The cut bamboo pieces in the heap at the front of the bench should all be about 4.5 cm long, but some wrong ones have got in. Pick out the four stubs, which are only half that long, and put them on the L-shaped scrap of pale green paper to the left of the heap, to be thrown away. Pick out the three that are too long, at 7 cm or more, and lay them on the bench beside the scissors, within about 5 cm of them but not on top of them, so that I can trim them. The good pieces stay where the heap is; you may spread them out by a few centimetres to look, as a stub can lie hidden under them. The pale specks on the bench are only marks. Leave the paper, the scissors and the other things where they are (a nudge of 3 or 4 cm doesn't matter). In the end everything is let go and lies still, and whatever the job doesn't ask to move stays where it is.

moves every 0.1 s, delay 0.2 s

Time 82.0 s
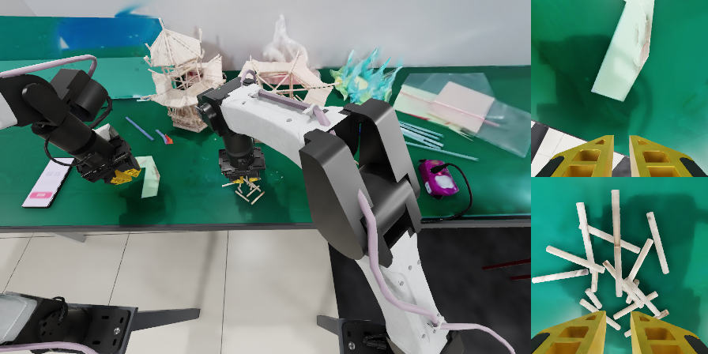C560 R486623319499600500599501511015 L420610316509599506583490554009

R499498501
R499498501
R499498501
R499498501
R499498501
R499498501
R499498501
R500496495501493500516
R500494489501486500516
R501492483501479500508
R503486479501475500500
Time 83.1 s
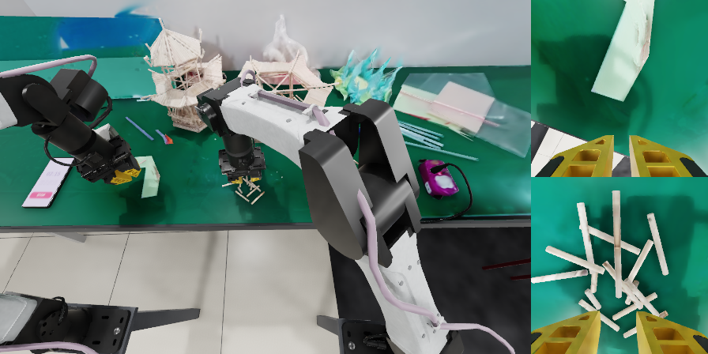C560 R486623319500600501599500514026 L420610316509599506583490554009

R502478481502473502495
R501473483503472504495
R502480484503472504495
R502488485503474503495
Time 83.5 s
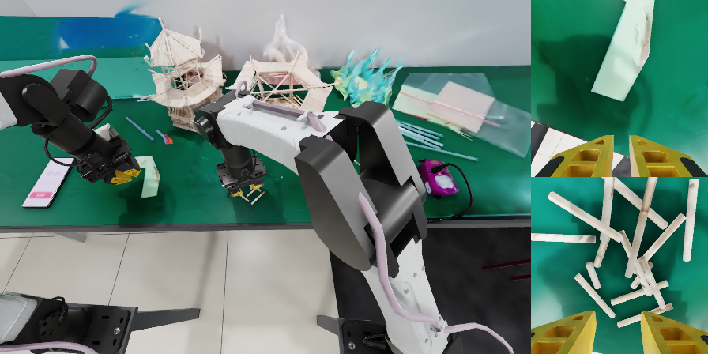C560 R486624312502600498593499537027 L420610316509599506583490554009

R502493487502479502495
R502495491501486501495
R502494495501491502500
R502494498502494502500
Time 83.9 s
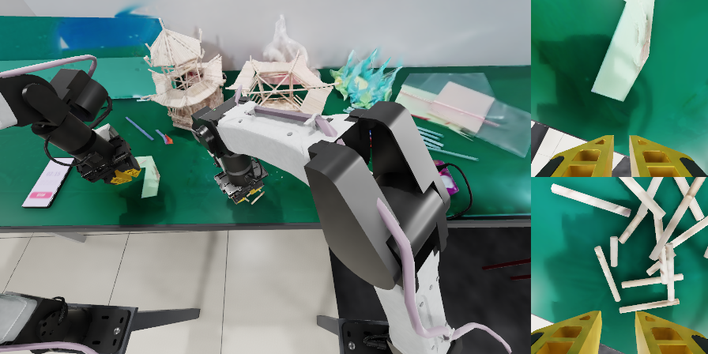C560 R487624309501600499582500558020 L420610316509599506583490554009

R502496497502495502500
R502497497501496502500
R502494497501497502500
R502492497
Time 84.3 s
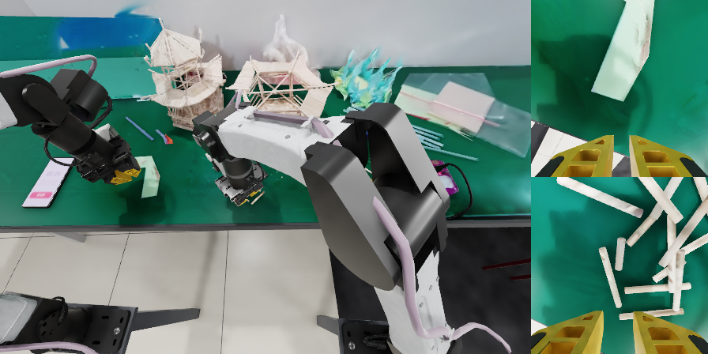C560 R487626308500600500578500563018 L420610316509599506583490554009

R502492497
R502491497
R502490497
R502490497
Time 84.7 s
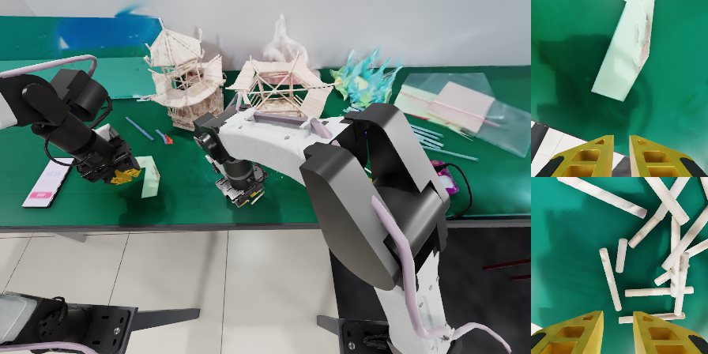C560 R487627308500600500577500564018 L420610316509599506583490554009

R501490498
R499491500
R499494500
hold
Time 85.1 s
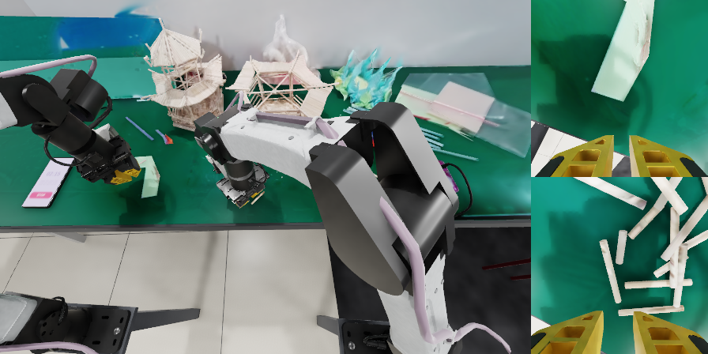C560 R487626308499600501576500565018 L420610316509599506583490554009

hold
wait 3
R500507499
R500513497
R500516497
